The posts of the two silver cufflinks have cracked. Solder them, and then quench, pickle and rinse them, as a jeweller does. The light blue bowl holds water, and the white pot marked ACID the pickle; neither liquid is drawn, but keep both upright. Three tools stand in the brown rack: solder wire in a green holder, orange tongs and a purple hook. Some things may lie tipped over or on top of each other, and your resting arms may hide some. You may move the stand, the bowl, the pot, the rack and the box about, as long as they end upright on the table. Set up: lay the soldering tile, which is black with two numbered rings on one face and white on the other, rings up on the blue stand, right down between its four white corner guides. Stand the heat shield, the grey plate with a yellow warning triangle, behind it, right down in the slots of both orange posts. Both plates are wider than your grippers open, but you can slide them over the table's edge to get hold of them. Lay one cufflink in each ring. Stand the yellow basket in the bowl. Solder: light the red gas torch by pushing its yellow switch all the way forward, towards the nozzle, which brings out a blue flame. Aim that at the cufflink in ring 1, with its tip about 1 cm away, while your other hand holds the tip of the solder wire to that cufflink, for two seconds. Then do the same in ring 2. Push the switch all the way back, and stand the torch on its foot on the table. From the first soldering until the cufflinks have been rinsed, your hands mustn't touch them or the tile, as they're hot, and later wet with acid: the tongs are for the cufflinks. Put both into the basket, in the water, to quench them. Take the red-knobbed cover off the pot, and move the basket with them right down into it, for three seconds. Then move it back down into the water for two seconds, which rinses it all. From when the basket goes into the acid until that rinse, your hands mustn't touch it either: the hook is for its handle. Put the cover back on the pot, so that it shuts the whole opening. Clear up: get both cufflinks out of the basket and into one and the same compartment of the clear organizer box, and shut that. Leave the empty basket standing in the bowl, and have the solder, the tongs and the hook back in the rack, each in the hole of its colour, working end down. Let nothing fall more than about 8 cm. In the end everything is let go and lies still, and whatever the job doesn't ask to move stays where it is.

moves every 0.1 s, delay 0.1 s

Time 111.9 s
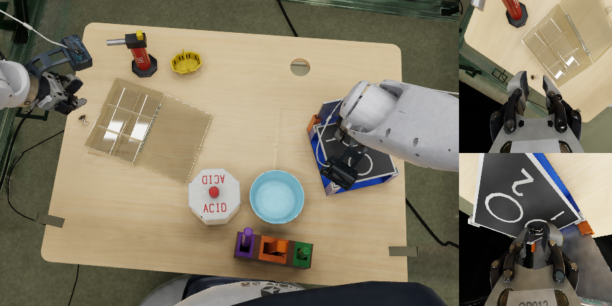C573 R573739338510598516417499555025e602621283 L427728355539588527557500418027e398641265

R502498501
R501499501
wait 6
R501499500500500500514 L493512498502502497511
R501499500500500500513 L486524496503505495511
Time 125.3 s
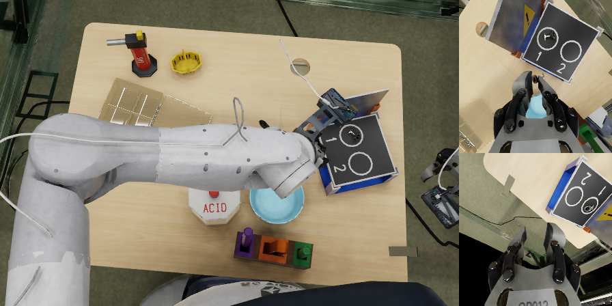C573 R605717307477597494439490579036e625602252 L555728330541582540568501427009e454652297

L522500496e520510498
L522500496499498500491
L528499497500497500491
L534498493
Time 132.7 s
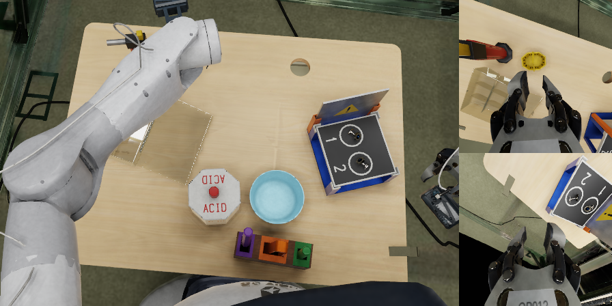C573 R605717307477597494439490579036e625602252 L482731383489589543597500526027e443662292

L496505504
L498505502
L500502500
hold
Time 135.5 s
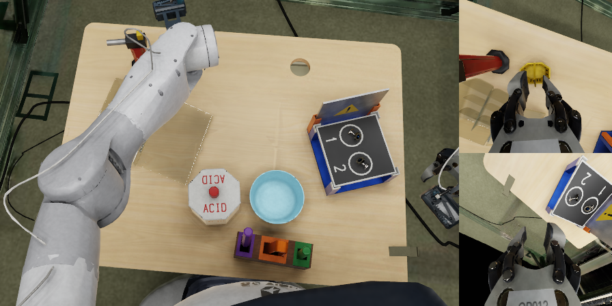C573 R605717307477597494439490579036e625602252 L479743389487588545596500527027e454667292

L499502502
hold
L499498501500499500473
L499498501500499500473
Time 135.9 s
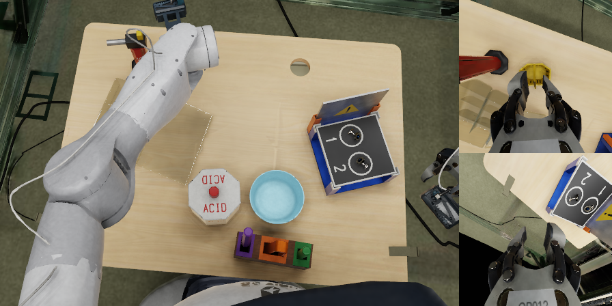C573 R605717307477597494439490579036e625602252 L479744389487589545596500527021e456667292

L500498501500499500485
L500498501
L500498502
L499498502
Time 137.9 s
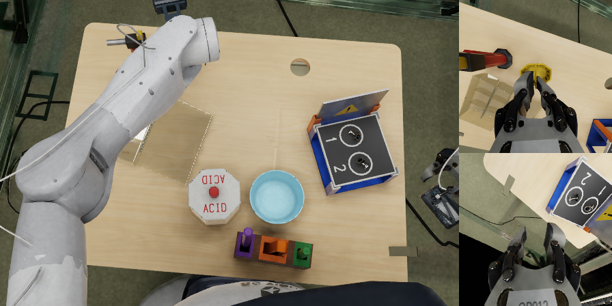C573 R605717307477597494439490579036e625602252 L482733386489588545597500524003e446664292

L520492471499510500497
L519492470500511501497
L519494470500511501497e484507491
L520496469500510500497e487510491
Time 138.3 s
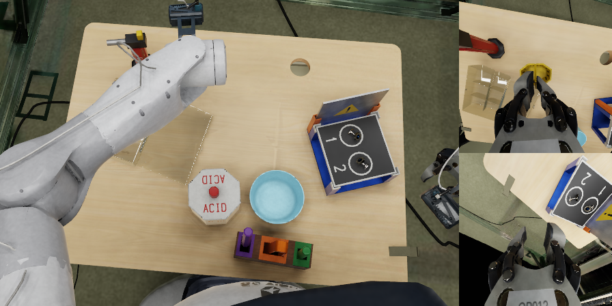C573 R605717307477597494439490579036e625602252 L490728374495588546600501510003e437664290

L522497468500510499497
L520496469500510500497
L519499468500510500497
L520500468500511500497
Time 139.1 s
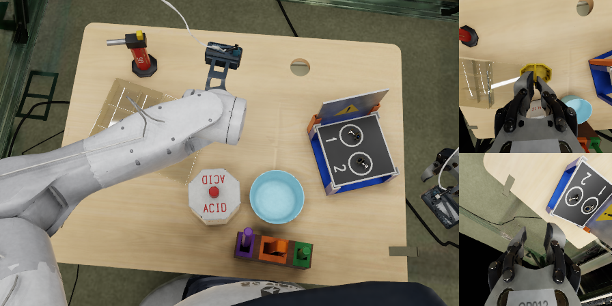C573 R605717307477597494439490579036e625602252 L506726350508588546598501482003e430668285

L522501468500511499497
L521502467499510500497
L519503468499510500497
L520501469500511500497e503509496
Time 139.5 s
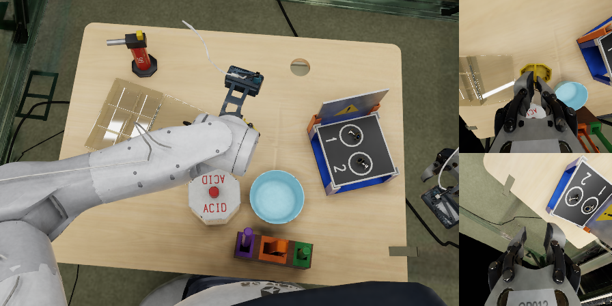C573 R605717307477597494439490579036e625602252 L514727337515589544595500468003e430670284

L521501468500511500497e504511496
L522502466499510500497
L521502467500511500497
L521502467500511500497
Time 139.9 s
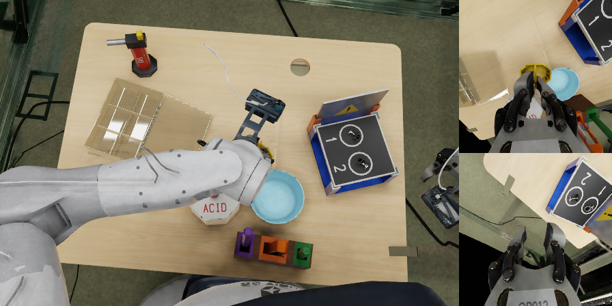C573 R605717307477597494439490579036e625602252 L522727325521589541589500455003e432672283

L519501470500510500497
L512501480500506500497
L510500485500505500497
L510500485500505500497e505507498
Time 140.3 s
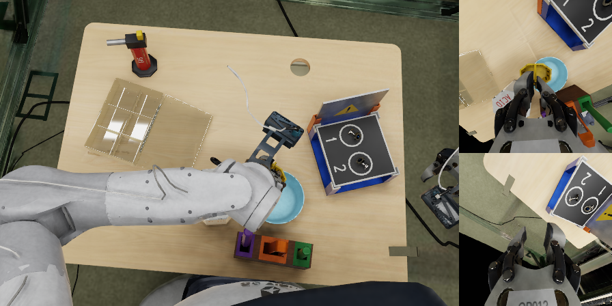C573 R605717307477597494439490579036e625602252 L528727315525589539584500445003e434673284

L510500485500505500497e505507497
L508501486500504500497
L507500489500504500497
L506501490500503500497
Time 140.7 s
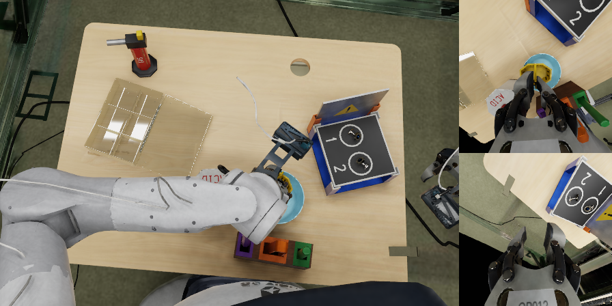C573 R605717307477597494439490579036e625602252 L532727310527589537580501440003e436675283

L505500492500503500497
L504500492
L504500493500502500497
L505500494500503500497
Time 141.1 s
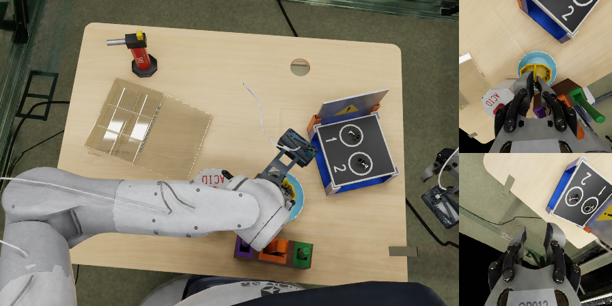C573 R605717307477597494439490579036e625602252 L533727307528589536578500438003e437675284

L503500496
L501500498
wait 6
L500511500501500500497
L500521500502500500497
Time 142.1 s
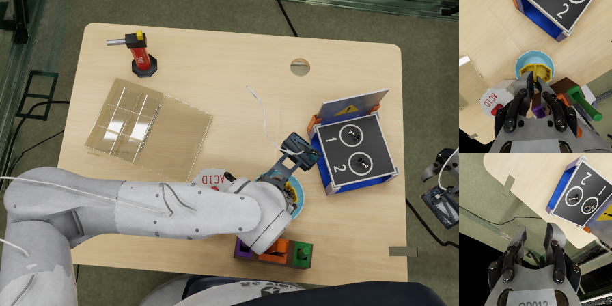C573 R605717307477597494439490579036e625602252 L535728306529588536577501436003e437676283

L499523498
L499518498500500501497
L500515500
L500514499501500501497e502515489
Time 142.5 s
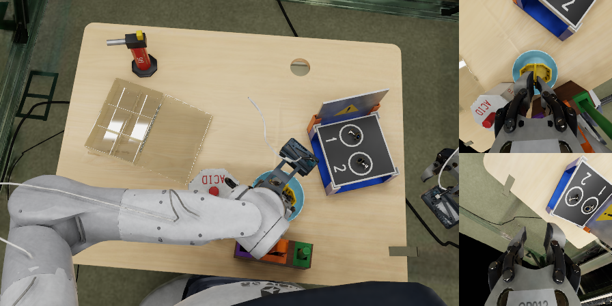C573 R605717307477597494439490579036e625602252 L535735306529588538577502436003e437679281

L500512500e502515488
L501510497
L500506500
L500505500
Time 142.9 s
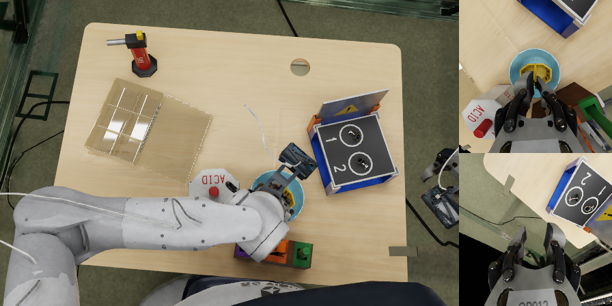C573 R605717307477597494439490579036e625602252 L535739306528588539577503436003e438683278

L500507500
L500508500e501511489
L500506500e501512489
L500504498
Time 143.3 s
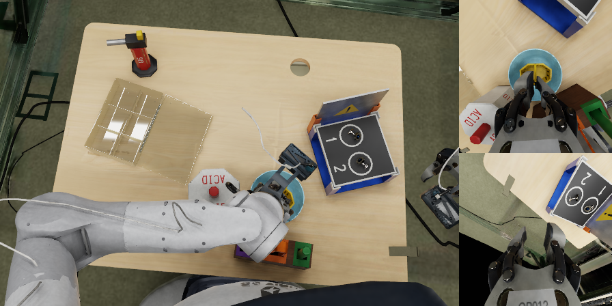C573 R605717307477597494439490579036e625602252 L535741306528588539576504435003e438685276

L500501500
hold
hold
L500500500500500500521
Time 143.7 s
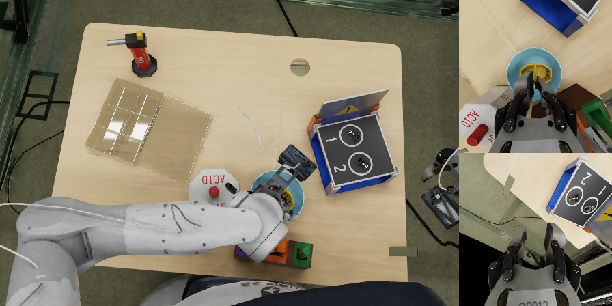C573 R605717307477597494439490579036e625602252 L535742306529588539577503436003e438687274

L500500500500500500521
L500500500500500500515
hold
L498482497e498499500
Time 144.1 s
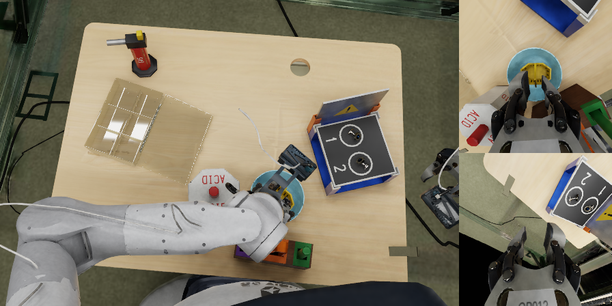C573 R605717307477597494439490579036e625602252 L535742306529588539577504436022e438686274

L495464493e496493506
L488465505504497497500
L479476519508494497500
L478487517506494498500
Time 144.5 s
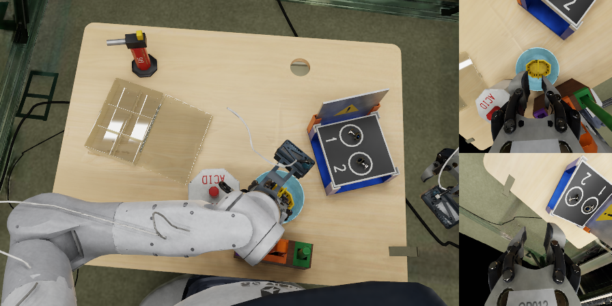C573 R605717307477597494439490579036e625602252 L531731306528586542578505438023e435684275

L479492518506495498508
L476496523507494498508
L472499525507493498505e480506479
L473499525507492497506e482510475
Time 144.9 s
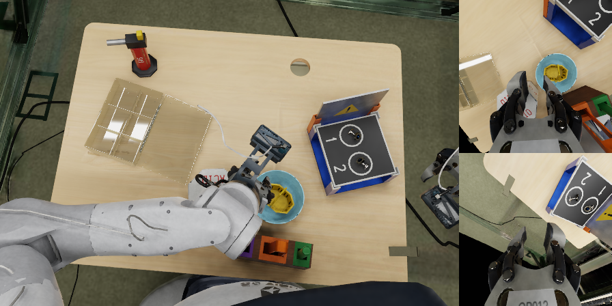C573 R605717307477597494439490579036e625602252 L521728316527580553583508445030e426683272

L473501523507492497505
L473501523507493497500
L472502524507493497505
L471503524507492498500e490510474
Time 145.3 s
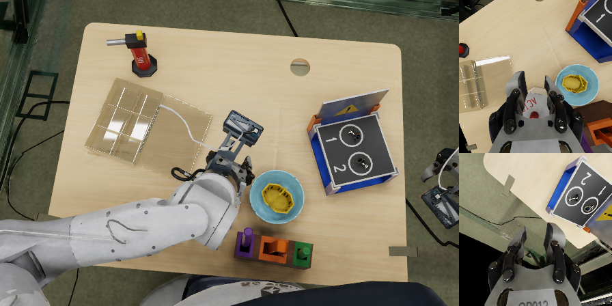C573 R605717307477597494439490579036e625602252 L511727326525572565589510455035e420685263

L471504524507492498500e494513473
L472505523506492497505
L471505525507492498500
L471505525507492498500
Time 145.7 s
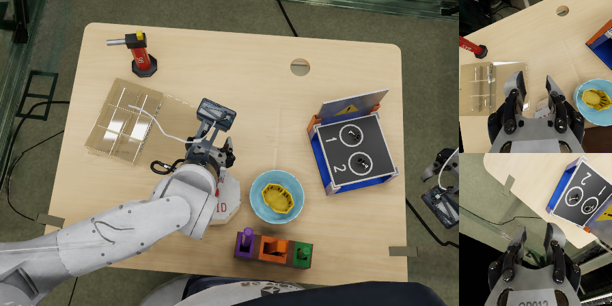C573 R605717307477597494439490579036e625602252 L500727337520563575593511466041e417688254

L471505523507492497505e500510479
L470505524507492497500e503512479
L471506523506492497500
L472506525507492498505
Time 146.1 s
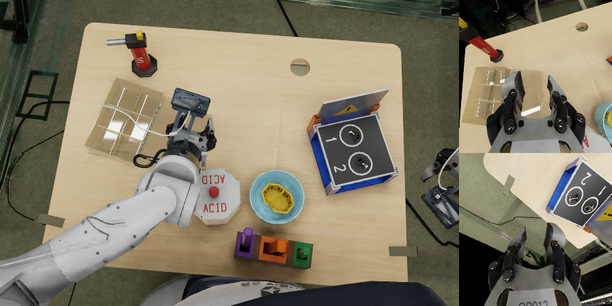C573 R605717307477597494439490579036e625602252 L489728347514553584597510477047e416691248

L472506525507493498500
L472507523506493497500
L471507524507492497505e512512489
L472508524507492497500e516514491
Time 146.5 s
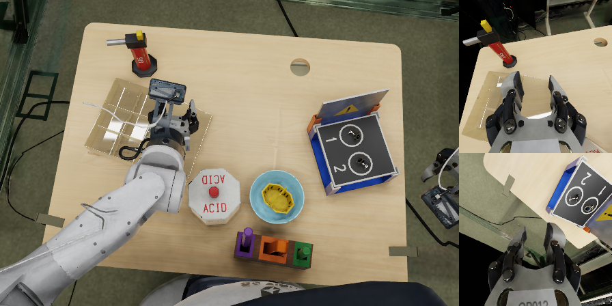C573 R605717307477597494439490579036e625602252 L478729357508542590599509487052e418693245

L471510523506492497500
L471510524506492498505
L472510524507492498505
L475508523506493497500
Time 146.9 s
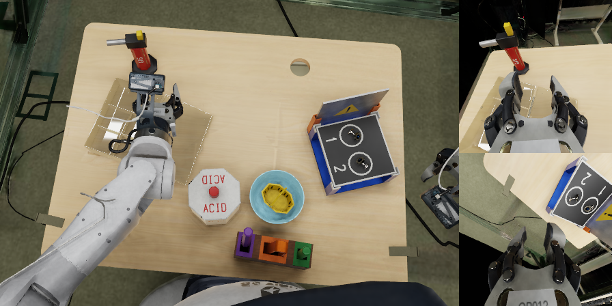C573 R605717307477597494439490579036e625602252 L467732367499532595600506499058e423697243

L483506515504495498500
L486503512504496499500
L487504512503497499500
L487504512503496498500
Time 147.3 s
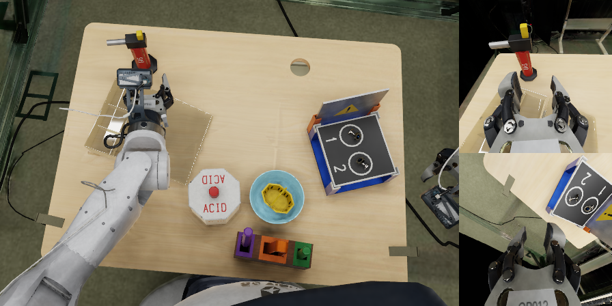C573 R605717307477597494439490579036e625602252 L461734373494526596600503505059e428699245

L489502510503497498500
L492502508502498499500
L492501507
L494501507502498499500
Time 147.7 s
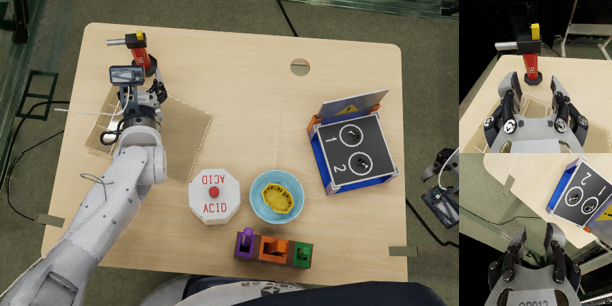C573 R605717307477597494439490579036e625602252 L457735377491522597600502509059e430700246

L494501506502498499500
L495502505501498499500
L494500506
L497500504
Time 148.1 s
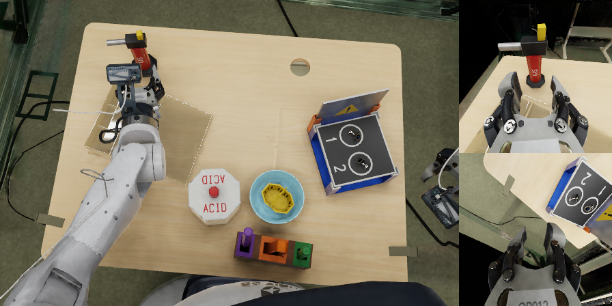C573 R605717307477597494439490579036e625602252 L455736379489521597599501511059e432700247

L498499502
hold
hold
L499502513501498499500
L498504523
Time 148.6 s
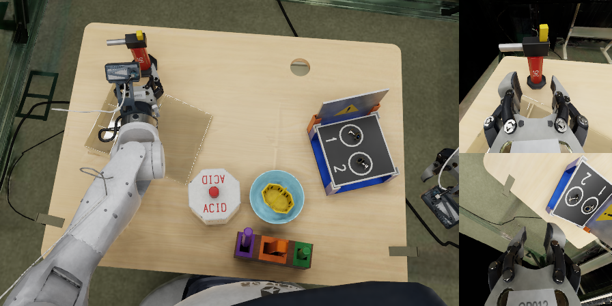C573 R605717307477597494439490579036e625602252 L454736380489520597599500512059e433700249

L498502519
L496502516500498500500
L498503515
L499502515500498500500
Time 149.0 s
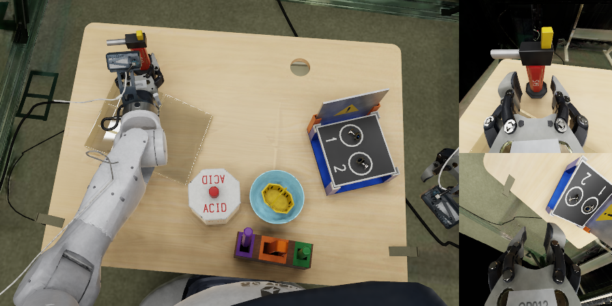C573 R605717307477597494439490579036e625602252 L453738388487520597599500514059e437699255

L498501511
L499501509
L498501508
L498501508
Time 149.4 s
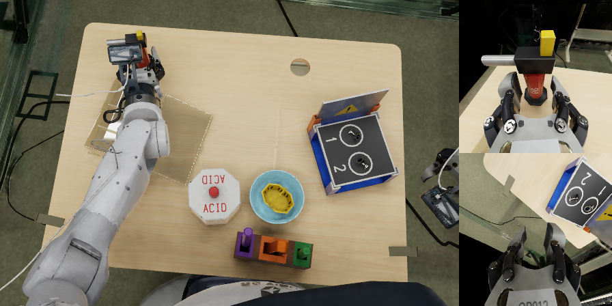C573 R605717307477597494439490579036e625602252 L453738392485520597599500515059e440698259

L498500508
L499500508
L499500506
L499500503
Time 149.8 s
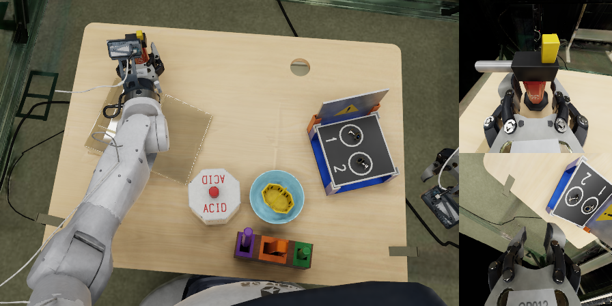C573 R605717307477597494439490579036e625602252 L452739395485520597599500515059e442697262

hold
L500500501500500500460
L500499501500500500460
L500499500500500500460
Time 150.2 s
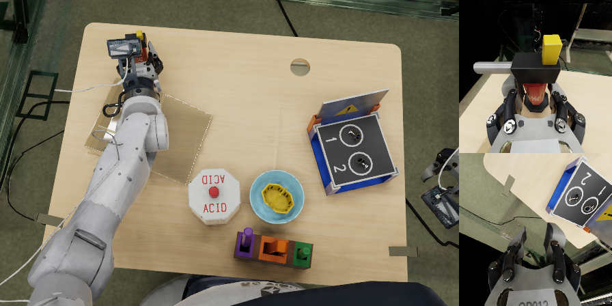C573 R605717307477597494439490579036e625602252 L452739395485520597599500515041e442697263

L500500500500500500466
L500500500500500500466
L500500500500500500466
hold
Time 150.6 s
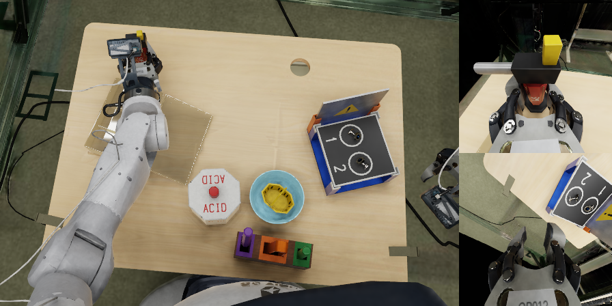C573 R605717307477597494439490579036e625602252 L452739395485520597599500515034e442697262

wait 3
R488490509500508502500 L502481499
R476480518500515504500 L503462497500501500490
R476477521502514504500 L515459491502507499490
R480480518502511503500 L524472484501510498490
R482482515501510502500e481486504 L527484481499511499490
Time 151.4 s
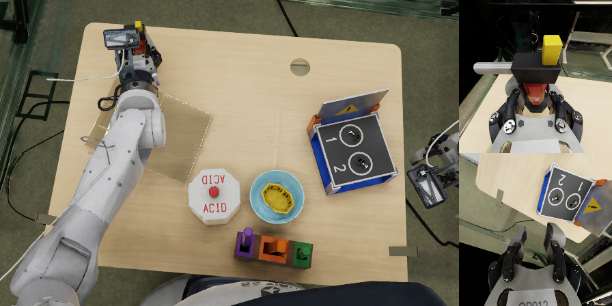C573 R596710313470595499456487589036e623600252 L455727393490521597599499510034e435697259

R482483515501510502500e477483505 L527484481499511499490
R485484515501511501500 L528485480499512498490
R485484515501511501500 L530487478499512498490
R491489509501506500500 L517492486500507499490
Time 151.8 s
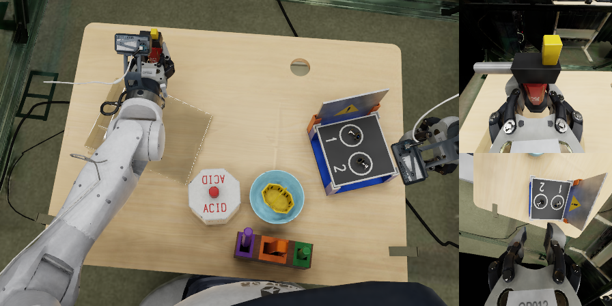C573 R588703319467594505472485595036e617595253 L467722385507523597600496494034e428696253

R490489509500506501500 L518492486500507499490
R486486511499509503500e478489504 L523490482499510499490
R484483513500510503500e473487504 L530487479499512498490
R493490508500506500500 L517492487500507499490
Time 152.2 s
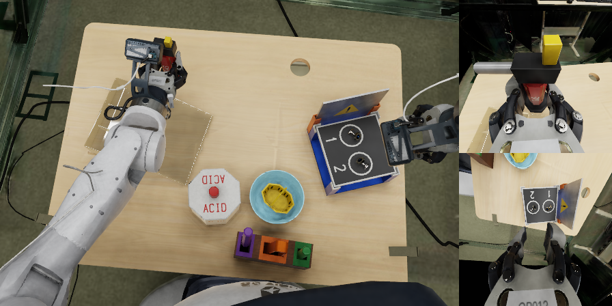C573 R582698323464593508484485598036e611592254 L476718378520524595598494481034e424695250

R495490507498505501500 L518493486500508499490
R490487508497509504500 L524493482499510498490
R487485510497510504500 L530491478499512498490e496500492
R494492505498505502500e483495503 L518494486499507499490
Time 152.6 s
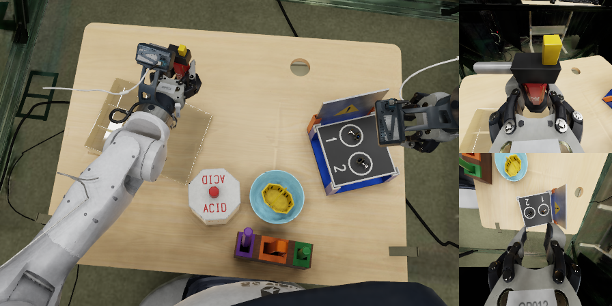C573 R578693326460591510496488599036e605589255 L485715372533525591594491468034e421695248

R494491505498505502500e484496503 L516495487499507499490
R492489504495508504500 L523494482499510498490
R489486506495508505500 L529495478499512498490
R487488502494507505500 L530496478499512498490
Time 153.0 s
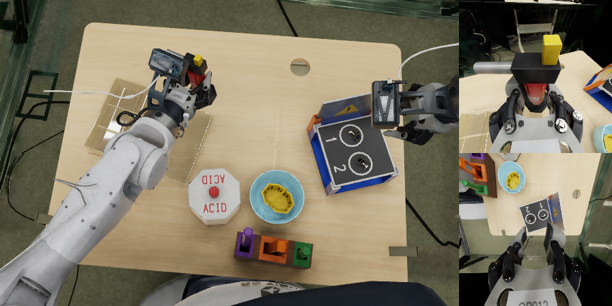C573 R573688328456589509507493600036e599588256 L494713365546525585589489456034e420694246

R484490498493506505500 L530496478499512498490
R483490497492506505500 L529497477499512498490
R482491493491505505500 L529497477499513498490
R478491488489502505500 L529497478498513499490
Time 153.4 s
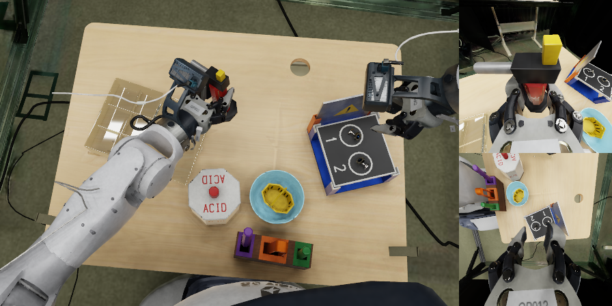C573 R567685327450587505517504598036e598588257 L507712356561525575579485441034e419694246

R470485484488502509500e570538498 L529495479499512499490
R465481480487502511500e542527500 L530493479500512498490
R466483480487502510500e519515503 L531495478499512497490
R471490484490501507500 L531495478499512497490
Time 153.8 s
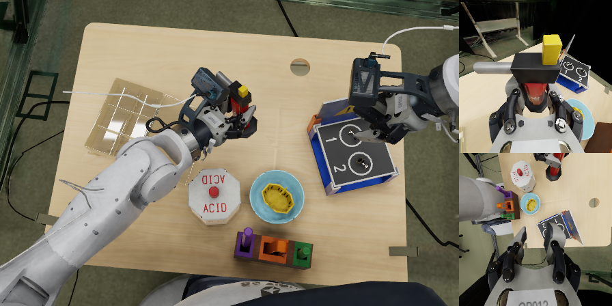C573 R557681321442582494520521596036e616597256 L519711346574525563567482428034e420694247

R485497491495500503500 L530494478499512498490
R496501496e510509502 L530494479498512498490
Re516514501 L530494479499512498490e512505506
R498499499 L530494479499512498490e513505507
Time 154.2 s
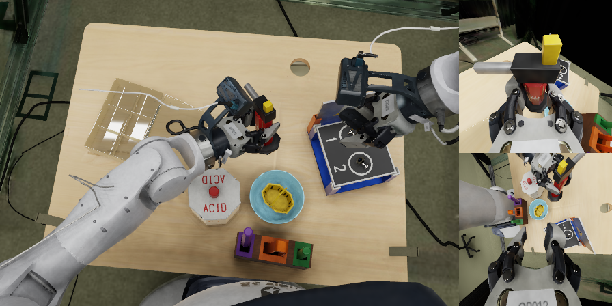C573 R552679318440579489520528594036e618599257 L531710337584524548553478418034e422694250

L529494479499512498490
Re511512501 L529493479499512498490
Re514515501 L530493479499512498490
R497500499 L530493479499513497490
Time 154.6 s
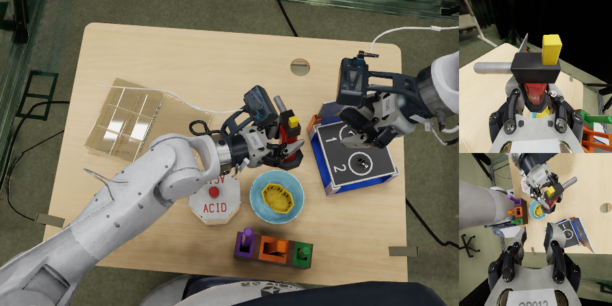C573 R553679318440579489520528594036e622603257 L543708328592523532537475410034e427696254

R498500500 L528494481499512498490
L517497488499507499490
Re511514501 L514496490499505499490
Re514517501 L514497490499505499490
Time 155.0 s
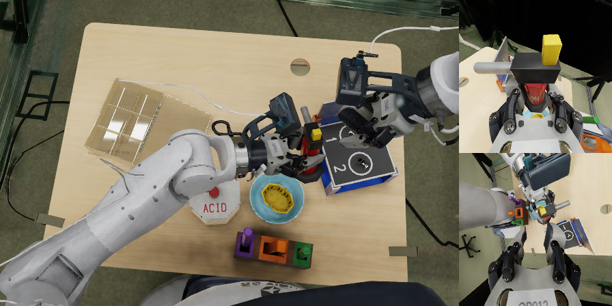C573 R552679318439579489520528594036e624605258 L552706321596521518523473407034e432696258

R498499500 L515495490500506498490
L512497492500505499490
L509497494500504499490
Re508512501 L508497495500503499490
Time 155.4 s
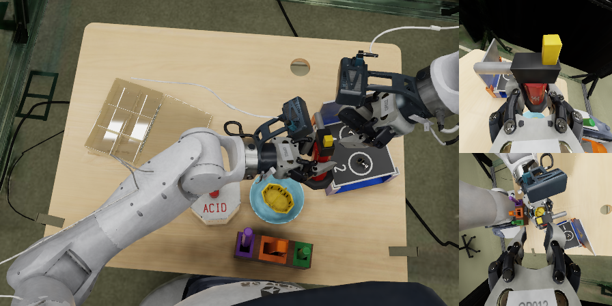C573 R552679318439578489519528594036e627609258 L557705317597520511516472405034e435696260

Re509515501 L507498496500502500490
R498500500 L506498495500502500490
L506497496500502499490
L506497496499503499490
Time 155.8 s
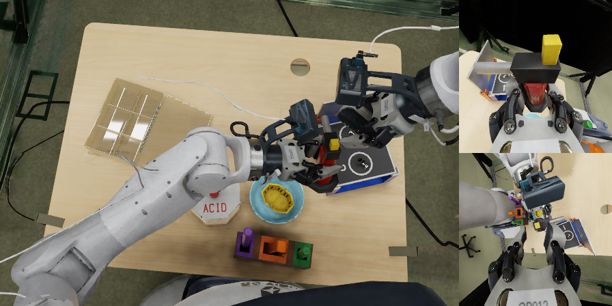C573 R552679318439578489519528594036e629613258 L559705315598519508513472405034e436696261

Re506509501 L505498497
Re506509501 L503498499
hold
hold
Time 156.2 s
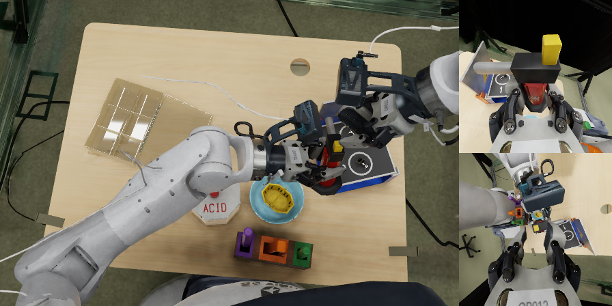C573 R552679318439578489519528594036e630615259 L561704314598519505511470405034e437696261

hold
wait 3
R500510497499501499500
R500521495499503499500
R499521499
